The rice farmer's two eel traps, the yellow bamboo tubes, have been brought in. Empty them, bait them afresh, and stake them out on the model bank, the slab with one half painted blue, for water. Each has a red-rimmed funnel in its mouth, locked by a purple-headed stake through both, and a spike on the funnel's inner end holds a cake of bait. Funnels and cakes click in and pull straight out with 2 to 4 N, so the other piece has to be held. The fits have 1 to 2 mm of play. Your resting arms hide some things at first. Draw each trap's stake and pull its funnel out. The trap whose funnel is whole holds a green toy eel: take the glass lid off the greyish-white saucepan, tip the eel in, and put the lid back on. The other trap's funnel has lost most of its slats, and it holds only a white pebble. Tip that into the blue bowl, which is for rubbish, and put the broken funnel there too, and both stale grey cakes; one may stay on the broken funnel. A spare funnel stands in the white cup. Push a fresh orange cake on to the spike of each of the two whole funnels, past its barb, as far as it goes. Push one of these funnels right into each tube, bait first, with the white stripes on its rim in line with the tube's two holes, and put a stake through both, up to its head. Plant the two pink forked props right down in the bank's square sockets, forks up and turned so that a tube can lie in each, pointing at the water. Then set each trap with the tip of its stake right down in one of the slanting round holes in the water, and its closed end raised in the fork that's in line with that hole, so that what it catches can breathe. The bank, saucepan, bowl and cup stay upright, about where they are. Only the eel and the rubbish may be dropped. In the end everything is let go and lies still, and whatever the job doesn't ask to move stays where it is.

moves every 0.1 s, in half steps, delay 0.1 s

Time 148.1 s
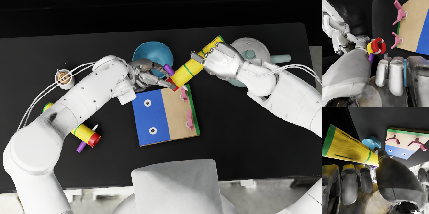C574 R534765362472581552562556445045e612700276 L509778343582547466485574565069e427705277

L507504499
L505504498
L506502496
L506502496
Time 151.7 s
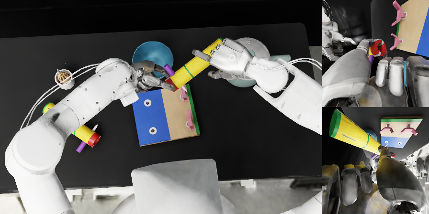C574 R536755356466585540558552437070e618699270 L508781342580551467482571568045e427705277

L438554504529498529500e482486491
L425556504537502535500e478482486
L419550501542504535500e476482486
L422538496545508532500e475480483
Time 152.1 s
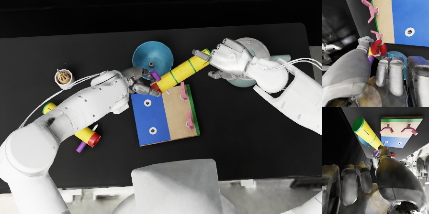C574 R536755356466585540558552437070e618699270 L495792343566573481470549582045e424703275

L429526488547514528500e473480482
L444514483544516520500e475482481
L460504477540516514500e477484482
L474496474533516509500e480486485
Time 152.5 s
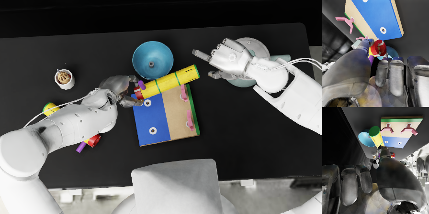C574 R536755356466585540558552437070e618699270 L481798340550586502473513595045e419699272

L483494478524514505500e486490488
L493494486514508502500e490494492
L498496495504504500500e497498497
hold
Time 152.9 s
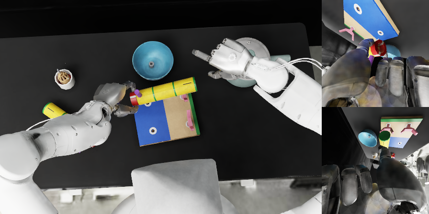C574 R536755356466585540558552437070e618699270 L478797336548587511481498598045e416697270

hold
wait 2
L502510501
L504520502
L504516500501500498500
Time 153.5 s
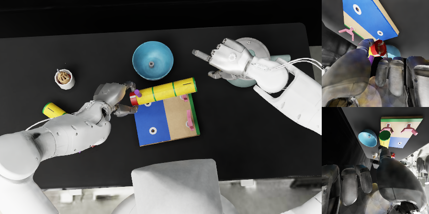C574 R536755356466585540558552437070e618699270 L478798337548587511481498598045e416698270

L504514500
L504518502
L504516500
L504514500
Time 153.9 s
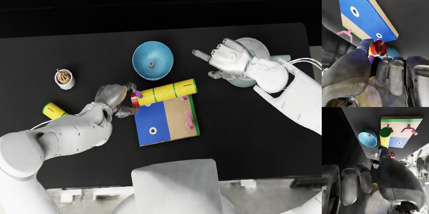C574 R536755356466585540558552437070e618699270 L479802337548587512481498598045e417701271

L506514500501500498500
L504516500
L503512499
L504508502
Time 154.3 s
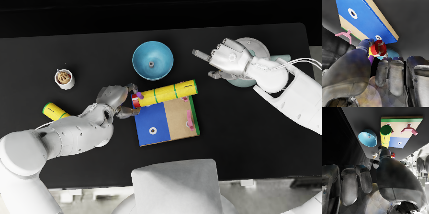C574 R536755356466585540558552437070e618699270 L480805337549586512481498598045e418703272

L504508502
L503510499
L503510499
L502508501
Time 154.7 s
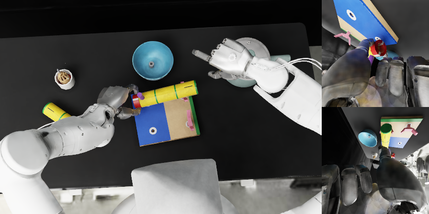C574 R536755356466585540558552437070e618699270 L480806337549586512481497598045e419705273

L502506501
L503504499
L503506499
L502508501
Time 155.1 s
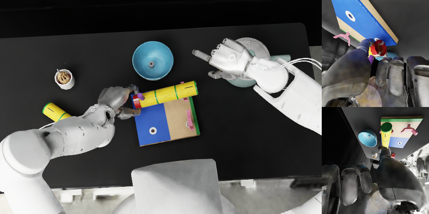C574 R536755356466585540558552437070e618699270 L480808337549586512481497598045e419706273

L502508501
L503508499
L503508499
L502506501
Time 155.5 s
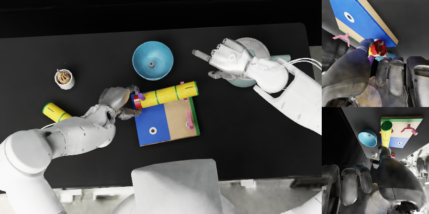C574 R536755356466585540558552437070e618699270 L481809337549586512481497598045e420707273

L502506501
L503508499
L503508499
L500504500
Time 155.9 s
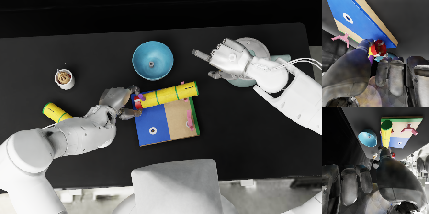C574 R536755356466585540558552437070e618699270 L481810337549586512481497598045e420708274

hold
hold
hold
L501502498498500499526
L501502498500500500526
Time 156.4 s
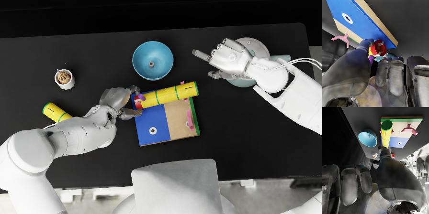C574 R536755356466585540558552437070e618699270 L481811337549586512481498598051e420708274

L500500500500500500515
hold
hold
hold
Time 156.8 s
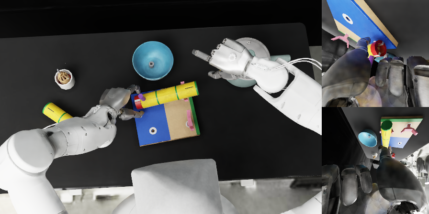C574 R536755356466585540558552437070e618699270 L481811337549586512481498598065e420708274

hold
L496488498
L492478499
L489474500
L490474498
L490472498
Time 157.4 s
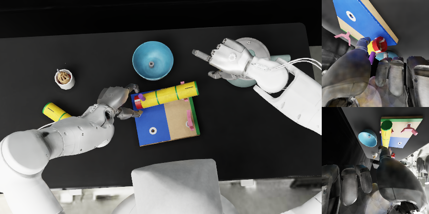C574 R536755356466585540558552437070e618699270 L480806337550586511481498598065e418704272

L493482501
L493482501
L492478499
L489474500
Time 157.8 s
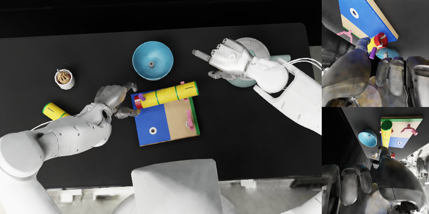C574 R536755356466585540558552437070e618699270 L478801336550586511481498598065e416701271

L492480499
L496490500
hold
hold
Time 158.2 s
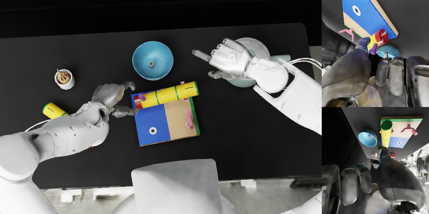C574 R536755356466585540558552437070e618699270 L477798336549586512481498598065e415699269

hold
L492502499501502503500e498498499
L474502500507510509500e497492497
L452504500514520519500e496486494
L432506498516528528500e495478491
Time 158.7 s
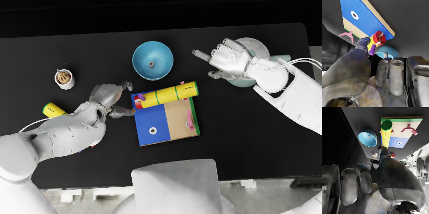C574 R536755356466585540558552437070e618699270 L473799336545588512487493599065e415697269

L413506490518536535500e494472489
L398506484516540539500e493468486
L386506477513542542500e492468484
L379506467508544544500e492468482
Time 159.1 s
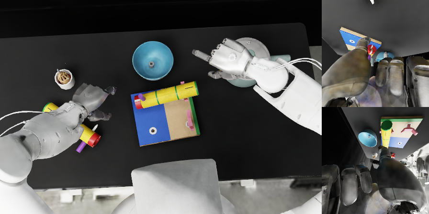C574 R536755356466585540558552437070e618699270 L450802332520597514523482596065e413691266

L378504460502542542500e492470482
L385500459497536538500e492472482
L399498462497530533500e494476484
L420498469496522524500e496482488
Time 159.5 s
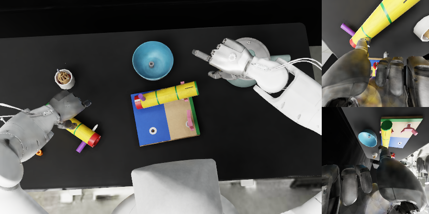C574 R536755356466585540558552437070e618699270 L425803323494599511552494585065e412686263

L452498480496514514500e499490493
L483498493498506506500e499496497
hold
hold
